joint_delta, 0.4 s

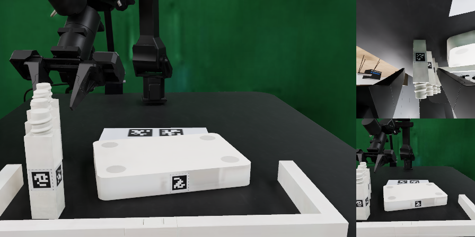R joints -29 92 50 -5 -8 172, 377 -183 89, 67 -21 -71, 31 95 0, 56. Camera 1009 -67 230, -96 13 -26, 13 99 1

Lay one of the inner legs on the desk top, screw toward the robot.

R502528514515499507501
